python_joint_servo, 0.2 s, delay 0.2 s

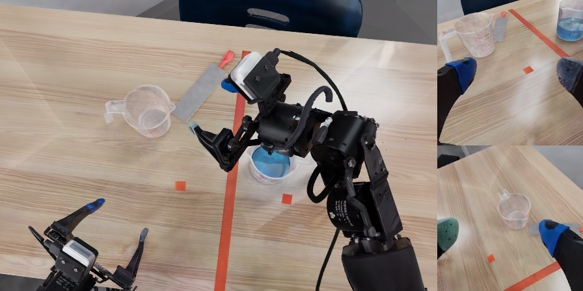R joints 32 15 -24 87 48 33 -44, 358 52 265, 33 85 -41, 89 -42 -16, 79. L joints 34 -20 -7 88 4 -25 -37, 200 177 134, 89 -40 -20, -42 -90 -8, 81. Camera 141 9 763, 30 4 -95, 13 -99 0
right.servo_j([0.560, 0.262, -0.426, 1.518, 0.843, 0.577, -0.769])
right.gripper.move(0.079)
left.servo_j([0.597, -0.347, -0.130, 1.531, 0.072, -0.431, -0.644])
left.gripper.move(0.081)

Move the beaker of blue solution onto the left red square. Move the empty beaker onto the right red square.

right.servo_j([0.514, 0.419, -0.524, 1.547, 0.791, 0.611, -0.699])
right.gripper.move(0.062)
left.servo_j([0.475, -0.451, -0.109, 1.687, -0.075, -0.499, -0.219])
left.gripper.move(0.065)
